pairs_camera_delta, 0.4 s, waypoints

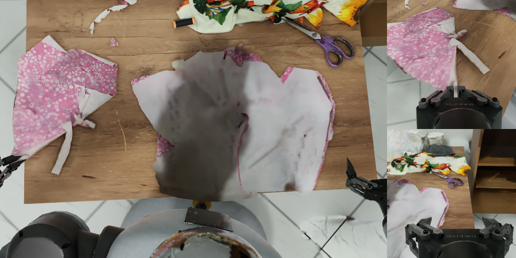R 402 61 1097, -7 -68 73, 100 -8 2, 102. L -428 75 1199, 46 -25 85, 62 78 -10, 9. Camera 1225, 0 -17 -98

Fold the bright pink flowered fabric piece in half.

L: position x=+23 y=-28 z=-55 rotation rx=-4.8 ry=-14.9 rz=+8.7 grip=-9
